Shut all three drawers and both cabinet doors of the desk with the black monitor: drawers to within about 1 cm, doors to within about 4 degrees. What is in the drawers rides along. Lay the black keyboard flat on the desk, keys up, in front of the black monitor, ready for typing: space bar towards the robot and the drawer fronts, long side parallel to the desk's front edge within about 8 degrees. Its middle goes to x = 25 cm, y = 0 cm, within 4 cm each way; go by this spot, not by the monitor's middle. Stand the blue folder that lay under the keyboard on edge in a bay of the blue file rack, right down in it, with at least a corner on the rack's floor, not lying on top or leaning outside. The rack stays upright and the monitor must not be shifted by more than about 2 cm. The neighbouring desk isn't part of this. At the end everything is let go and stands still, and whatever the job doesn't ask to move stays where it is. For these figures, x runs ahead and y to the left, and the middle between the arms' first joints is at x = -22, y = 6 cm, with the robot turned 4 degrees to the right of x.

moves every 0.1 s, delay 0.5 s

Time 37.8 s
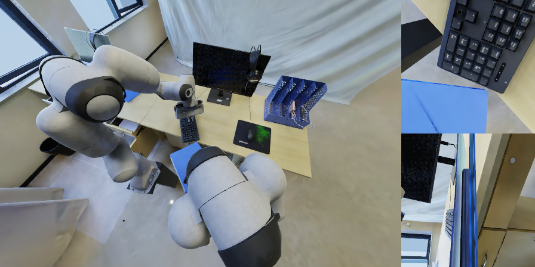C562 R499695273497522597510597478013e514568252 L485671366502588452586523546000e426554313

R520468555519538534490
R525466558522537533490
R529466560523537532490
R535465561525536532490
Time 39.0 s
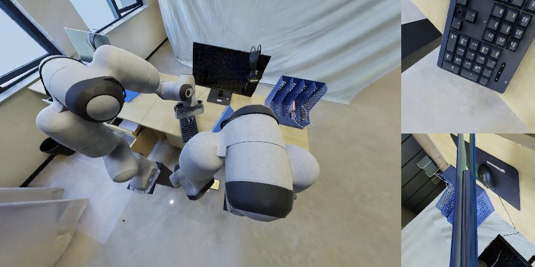C562 R530668318587511549455560566013e535556272 L485671366502588452586523545000e426554313

R555466563536530527490
R558465563538530526490
R560464562539529525490
R564463559540529524490
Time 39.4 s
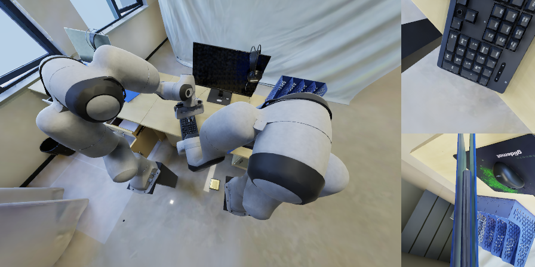C562 R546659330596522519474534590013e549552274 L485671366502588452586523545000e426554313

R566462557540529523490
R569461553541529522490
R571460551541529521490
R572459547541529520490
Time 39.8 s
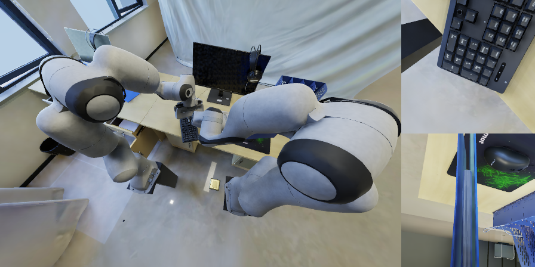C562 R565650344590544495505501600013e565550270 L485671366502588452586523545000e426554313

R573459544541530519490
R572459540541530519490
R571460536541531520490
R568460532540532521490
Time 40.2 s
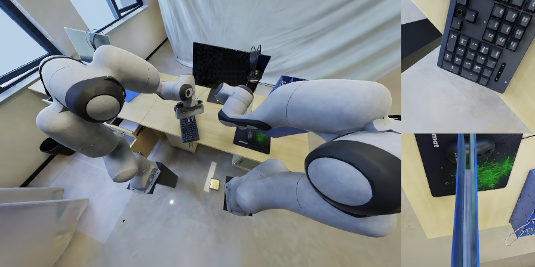C562 R586641356572568487541475588013e577550261 L485671366502588452586523545000e426554313

R567460529539532522490
R564460526539532522490
R562460523538533521490
R557461520537533522490
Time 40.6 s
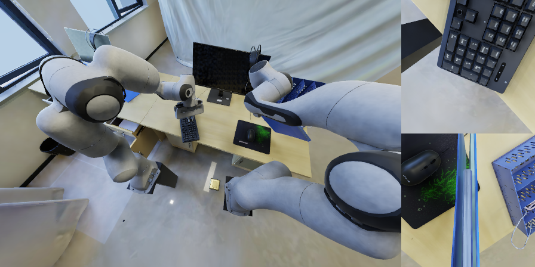C562 R608631365552585497570460558013e583552253 L485671366502588452586523545000e426554313

R553462517536533523490e517509487
R546465514533531523490e518510487
R539468512530529523490
R524475511521520516490
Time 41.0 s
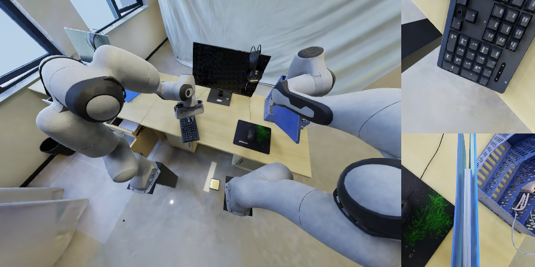C562 R628622370531594517592466518013e588554246 L485671366502588452586523545000e426554313

R512481512513513509490
R503485513508507504490
R501487514506505501490
R502488514505505500490
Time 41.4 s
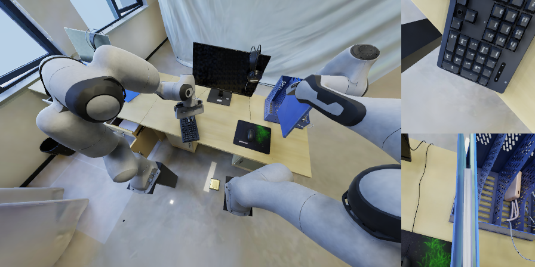C562 R643615371517591539598490482013e591556242 L485671366502588452586523545000e426554313

R504489512505504500490
R505490510503504499490
R505494506502502499490
R504497503
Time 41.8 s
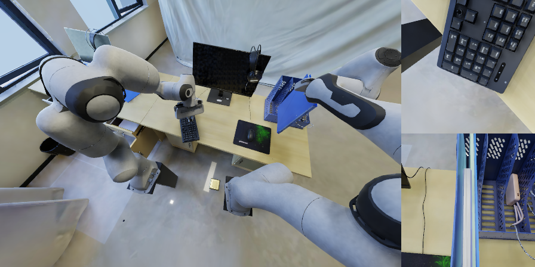C562 R645613371512589545597499474013e594558239 L485671366502588452586523546000e426554313

R503500502
R502502501
R502502500
R501502500
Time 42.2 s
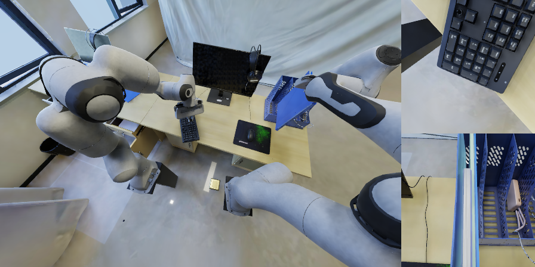C562 R645610374513587548596502471013e594558240 L485671366502588452586523546000e426554313

R501502500
R501502500
R501501500
hold
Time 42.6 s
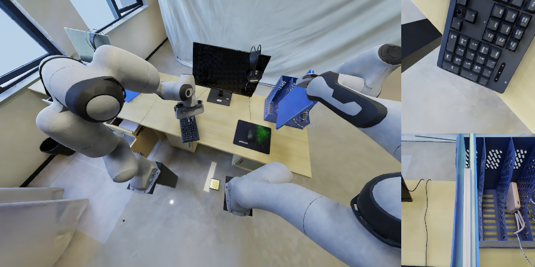C562 R645610374513587548596502471013e595558240 L485671366502588452586523546000e426554313

hold
hold
R502499499
R501499499
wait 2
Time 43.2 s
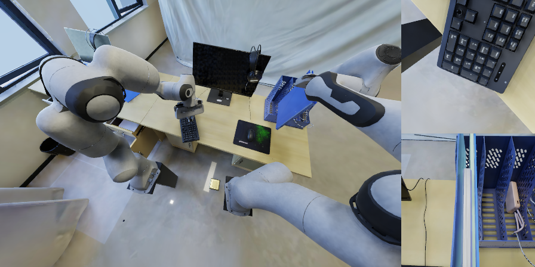C562 R645611375514587548596501471013e594558241 L485671366502588452586523546000e426554313

hold
hold
R501502506505501499490
R501504513510502497490
R503507522512502497490
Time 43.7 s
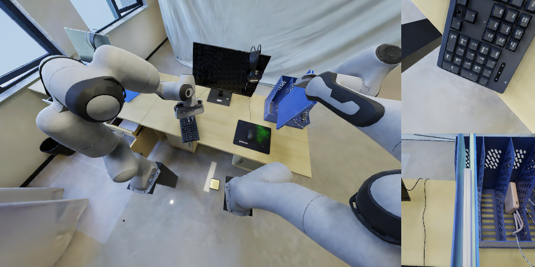C562 R646610375514587548596500471013e594558241 L485671366502588452586523546000e426554313

R503512527511501497490
R506513536509500497490
R508512544509500498490
R506508536506500499490
R509505539505500499490
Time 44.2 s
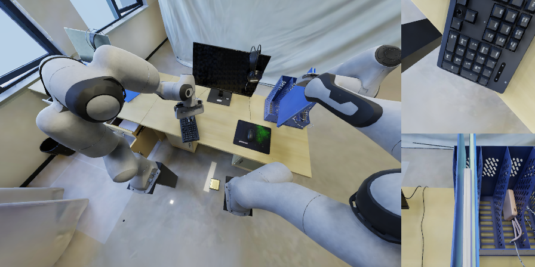C562 R647609378518581556595500469013e595557244 L485671366502588452586523546000e426554313

R512503542505500499490
R510502534504500500490
R510504533503500499490
R510505532
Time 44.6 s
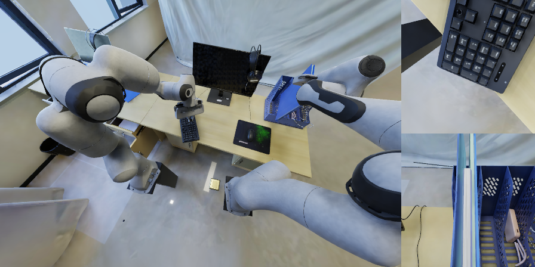C562 R649613387520576562595500469013e596556251 L485671366502588452586523546000e426554313

R510509529502499500490
R508512526
R505516517e503504523
R502520510
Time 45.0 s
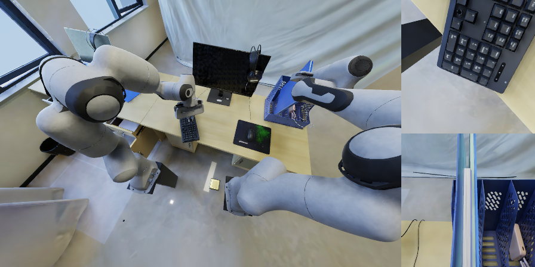C562 R652614397521573565595500469013e598556261 L485671366502588452586523546000e426554313

R502522508498499501490
R502524509496500502490
R503524515493500503490
R504523520491500504490
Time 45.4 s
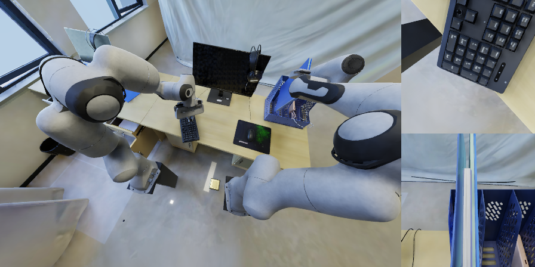C562 R655617405522571567595500468013e599557269 L485671366502588452586523546000e426554313

R504525525488500505490
R505527529487500506490
R506531533486499507490
R508537535486499508490
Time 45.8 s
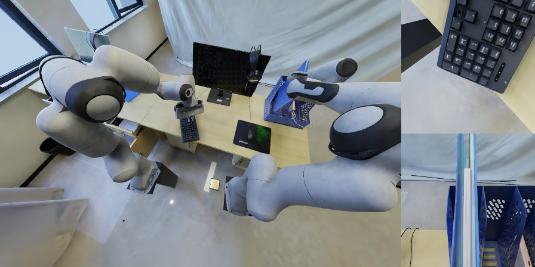C562 R656622407522572566595499469013e601558275 L485671366502588452586523546000e426554313

R510544535487498510490
R512549534487498511490
R509543526491498509490
R510541523492498509490
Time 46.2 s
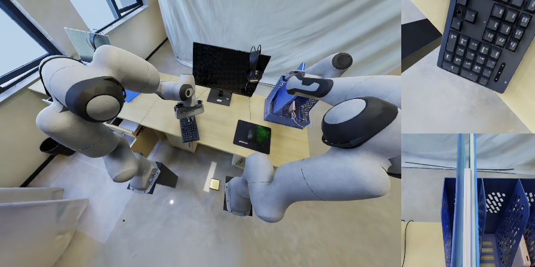C562 R658625413523579556594496467013e603561282 L485671366502588452586523546000e426554313

R509539519493499509490
R507535515493499508490
R506533512495498508490
R505532510496497507490e521527512
